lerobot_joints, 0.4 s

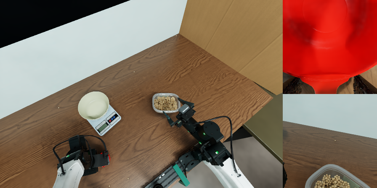R joints -2 1 1 -4 -8 -13, 242 -238 197, 99 9 -7, 10 -97 22, 92. L joints -10 98 48 -40 -3 101, 261 215 19, 1 6 -100, -93 36 1, 44. Camera 138 9 771, 37 -25 -89, -55 -83 1
{"right_j1.pos": -1.5, "right_j2.pos": 1.2, "right_j3.pos": 0.7, "right_j4.pos": -3.7, "right_j5.pos": -8.0, "right_j6.pos": -13.5, "right_grip.pos": 100, "left_j1.pos": -10.5, "left_j2.pos": 98.2, "left_j3.pos": 48.5, "left_j4.pos": -39.8, "left_j5.pos": -3.2, "left_j6.pos": 101.5, "left_grip.pos": 48}

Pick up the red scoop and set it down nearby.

{"right_j1.pos": -1.5, "right_j2.pos": 1.2, "right_j3.pos": 0.7, "right_j4.pos": -3.7, "right_j5.pos": -8.0, "right_j6.pos": -13.5, "right_grip.pos": 100, "left_j1.pos": -10.2, "left_j2.pos": 98.1, "left_j3.pos": 48.3, "left_j4.pos": -39.7, "left_j5.pos": -3.1, "left_j6.pos": 101.3, "left_grip.pos": 42}
